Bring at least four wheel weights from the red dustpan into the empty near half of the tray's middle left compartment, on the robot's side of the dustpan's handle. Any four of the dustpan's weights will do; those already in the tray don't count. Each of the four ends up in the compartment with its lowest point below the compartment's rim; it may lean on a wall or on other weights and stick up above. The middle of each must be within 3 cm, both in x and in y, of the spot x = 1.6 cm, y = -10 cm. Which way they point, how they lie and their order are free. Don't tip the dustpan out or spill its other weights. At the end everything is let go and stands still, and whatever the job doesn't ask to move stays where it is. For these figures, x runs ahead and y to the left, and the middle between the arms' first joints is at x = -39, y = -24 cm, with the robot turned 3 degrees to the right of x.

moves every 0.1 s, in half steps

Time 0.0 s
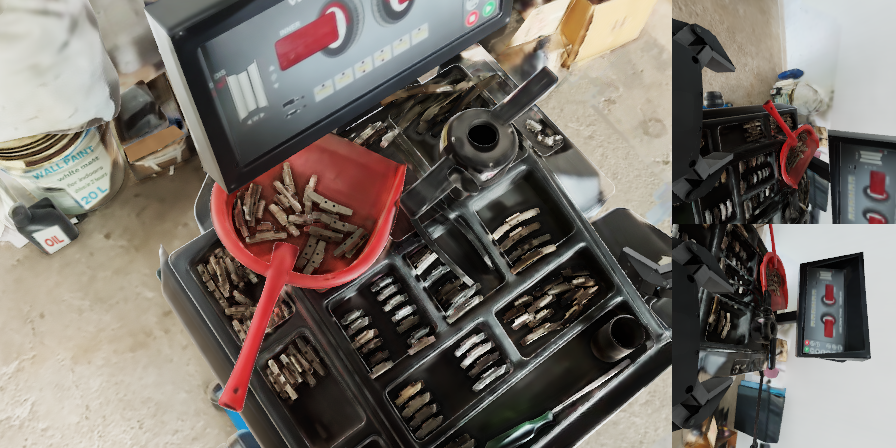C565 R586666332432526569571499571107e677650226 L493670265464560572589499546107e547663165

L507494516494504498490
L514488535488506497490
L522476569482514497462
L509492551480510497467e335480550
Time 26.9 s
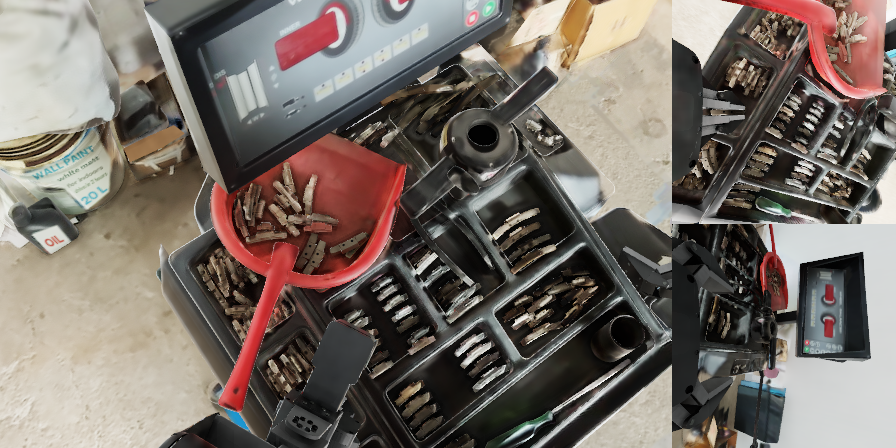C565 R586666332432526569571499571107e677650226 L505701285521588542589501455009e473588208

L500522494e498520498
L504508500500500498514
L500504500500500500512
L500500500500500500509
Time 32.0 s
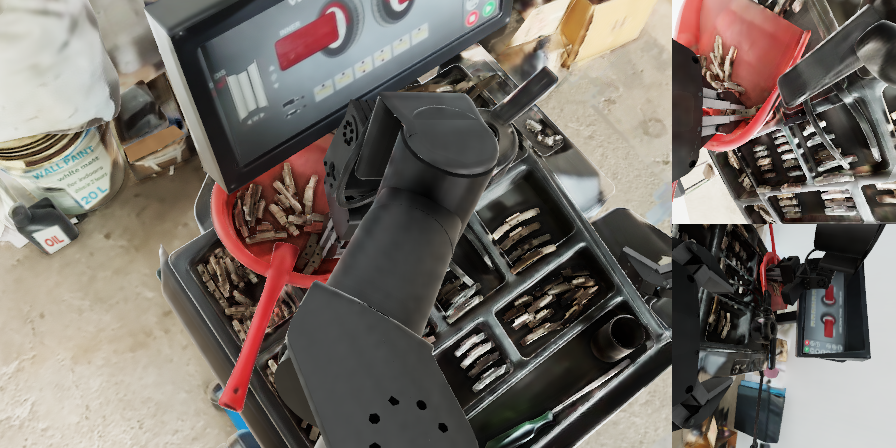C565 R586666332432526569571499571107e677650226 L505686328475596489522495403009e509603255

L498484500
L500466498500498500492
L500452496502494500492
L506444470508482495492e448484467
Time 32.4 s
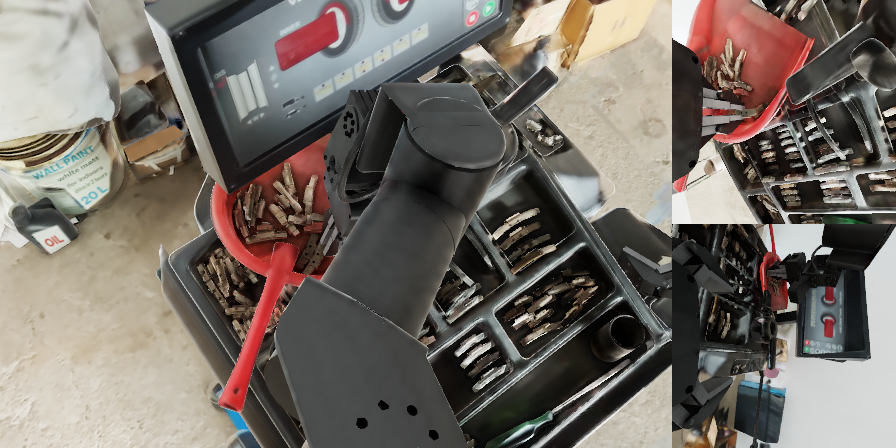C565 R586666332432526569571499571107e677650226 L505680325475596489526495404009e505600253

L512446441513470487492e425490445
L519466417515462481492
L520478409517460481492
L517496427513470487492
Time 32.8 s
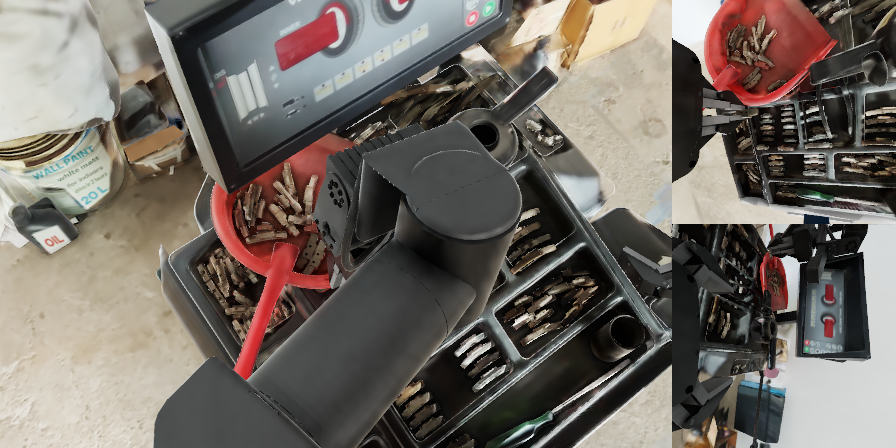C565 R586666332432526569571499571107e677650226 L508674310488599494550500413009e492600242

L511508447509480491492
L508508474504492494492
L502502494
L500496504
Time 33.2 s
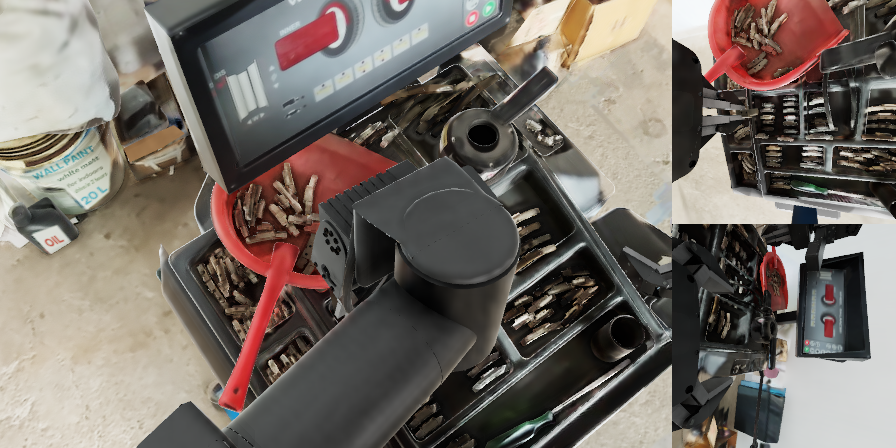C565 R586666332432526569571499571107e677650226 L510676304492600495555500416009e488603237

L500496506
L500496506
L500496506
L500496504
L500498502
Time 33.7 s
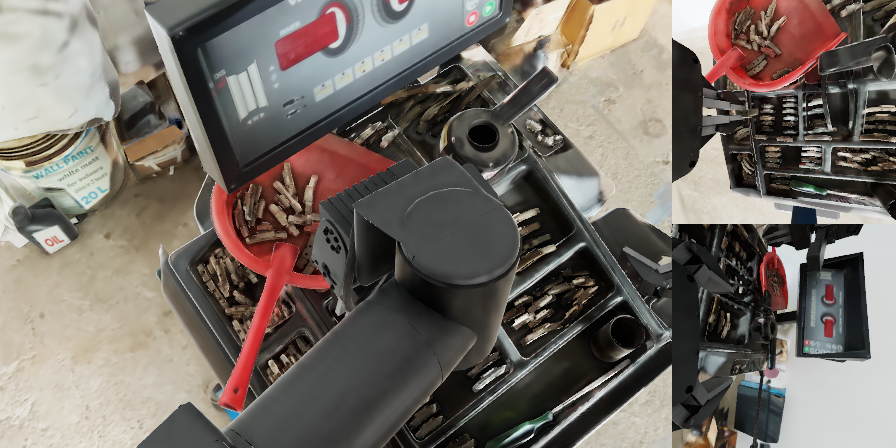C565 R586666332432526569571499571107e677650226 L510675305492600496555501416009e488604237

hold
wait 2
L491502481500494506492
L484502463499488510492
L476520440497478518492
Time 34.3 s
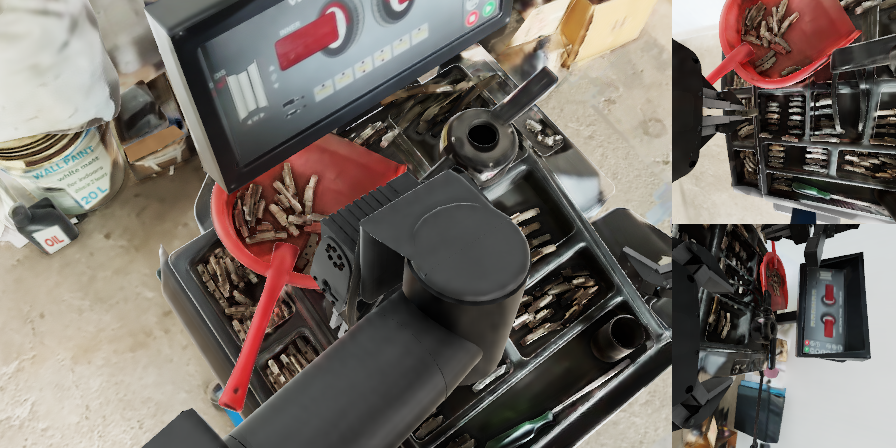C565 R586666332432526569571499571107e677650226 L507676300487599495561504421009e488603236

L482516459499482518492
L495522454501480518492
L488516463501480520492e527384544
L477526450502464536492e544400561
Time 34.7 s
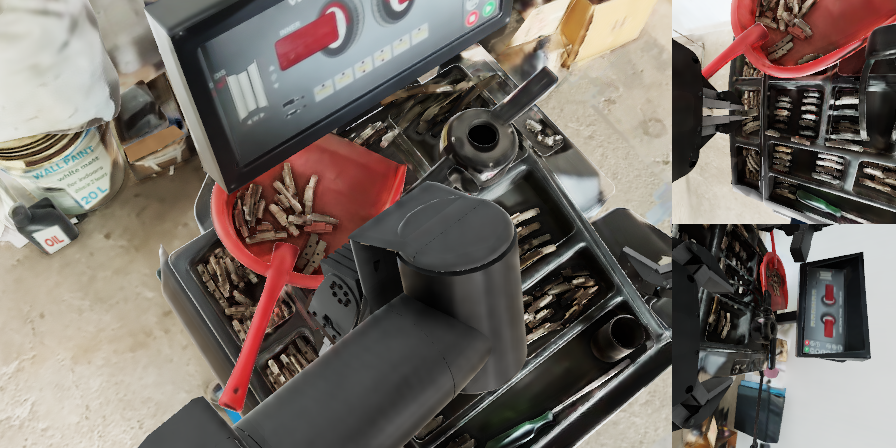C565 R586666332432526569571499571107e677650226 L505681295482598492566506425009e488600238

L472544432503448548492e556432568
L475566420500436558492e570460574
L477582412500426566492e579484577
L481580423500430564492e578500573
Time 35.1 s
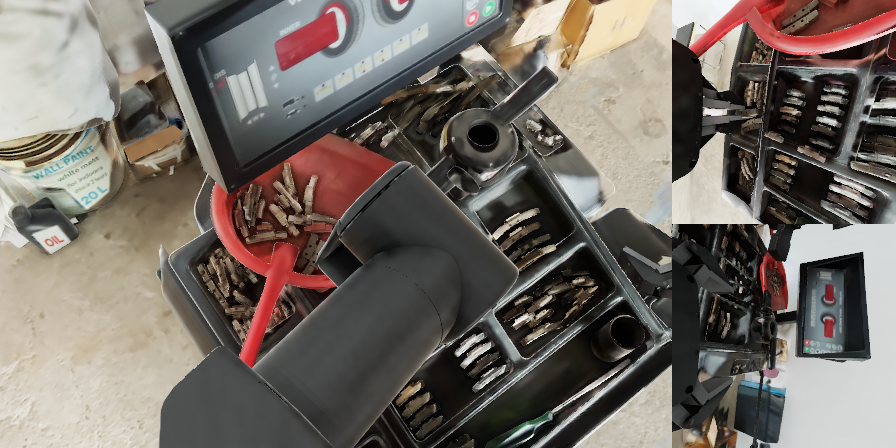C565 R586666332432526569571499571107e677650226 L503692287473595488574513434009e493596243

L476572436502430564492e572516565
L469550456502440558492e561520550
L466532472503452548492e546522537
L469516486502468536514e531516522
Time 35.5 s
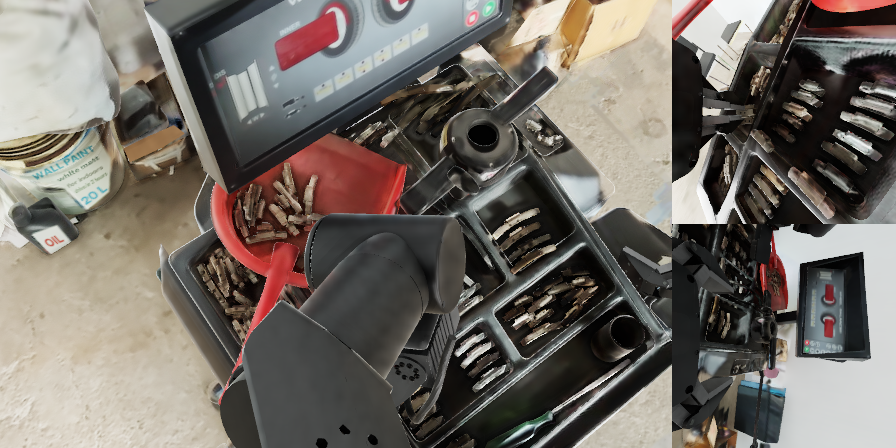C565 R586666332432526569571499571107e677650226 L501700281457588480584531455009e500598249

L477510491499488518510
L494502498500498504508
hold
hold
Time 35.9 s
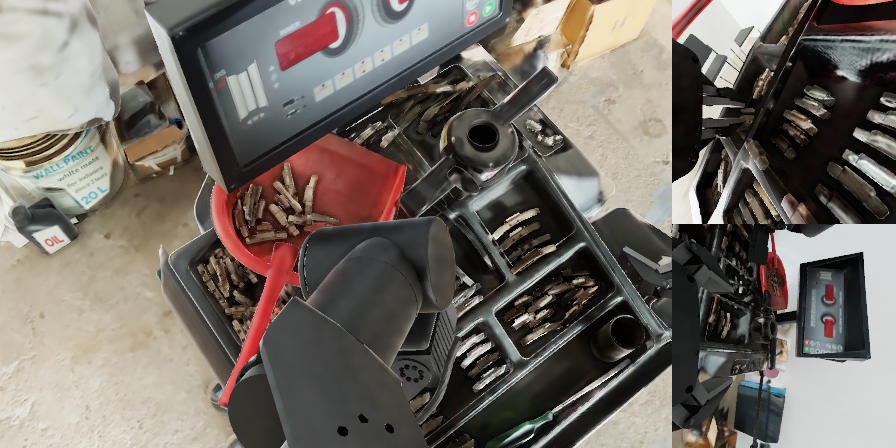C565 R586666332432526569571499571107e677650226 L500701281454586478584534458017e501600250

hold
hold
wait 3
L500484500
L500470500
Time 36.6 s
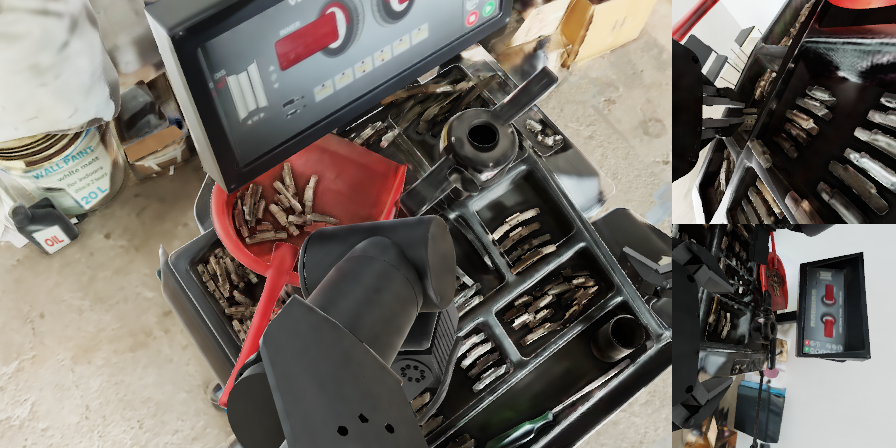C565 R586666332432526569571499571107e677650226 L500699280454586478584534458017e500598249

L500450498510492495514
L500440492519482489514
L499442486529472484527
L501450482533468480521
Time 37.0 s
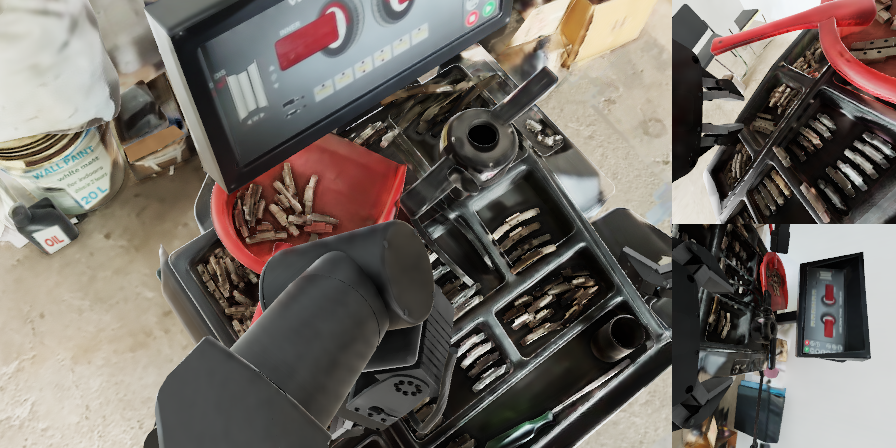C565 R586666332432526569571499571107e677650226 L501689278464592486591532475040e490589239

L504456472533468478524
L506458470533468480515
L508468466527472484509e443506386
L508478464521478487500e458516399
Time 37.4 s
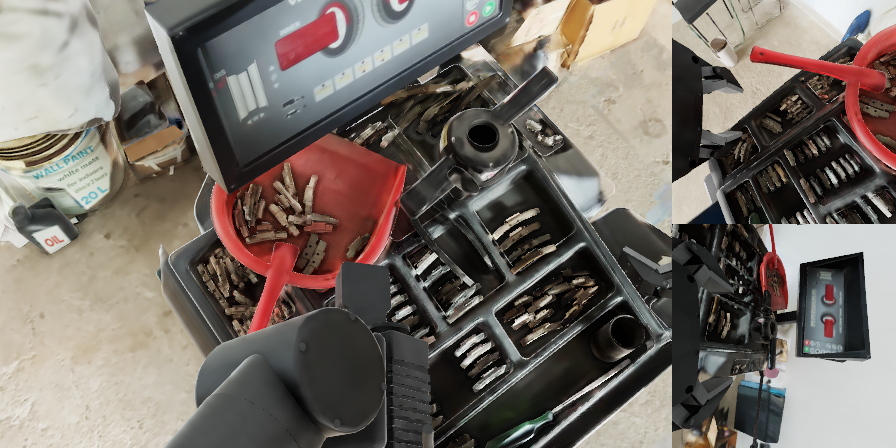C565 R586666332432526569571499571107e677650226 L502682273477597500597523501059e477587219

L507492476513488491500
L503498490504498496500
hold
hold
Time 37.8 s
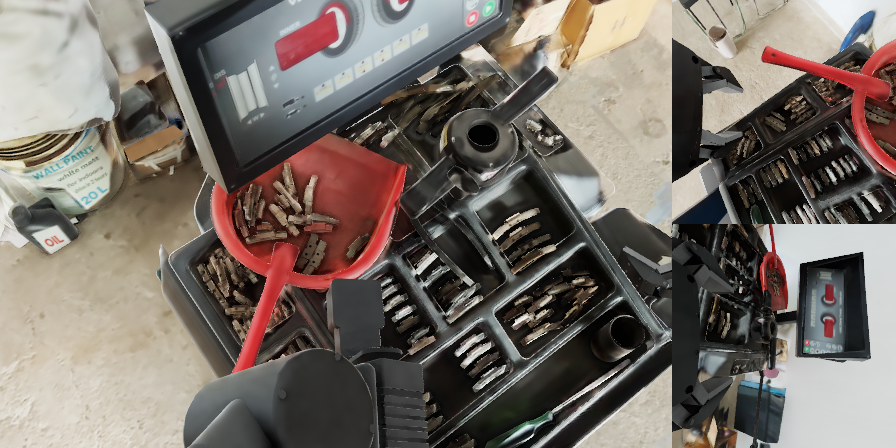C565 R586666332432526569571499571107e677650226 L502682270479598502598521504059e475588212

hold
hold
hold
hold
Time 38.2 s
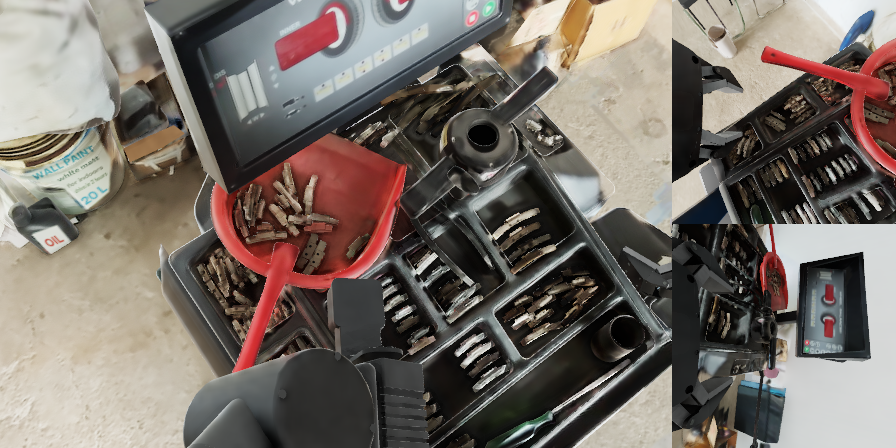C565 R586666332432526569571499571107e677650226 L502682271479598502598520504059e475588212

hold
hold
hold
hold
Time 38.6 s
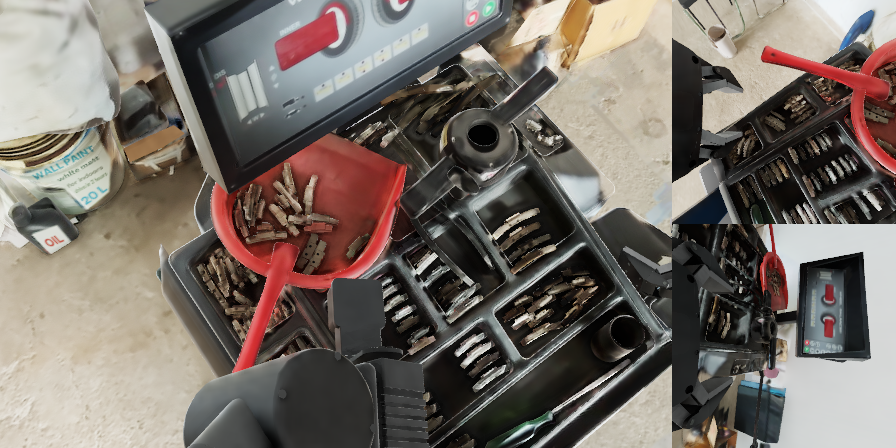C565 R586666332432526569571499571107e677650226 L503682271480598502598520504059e475588212

hold
hold
hold
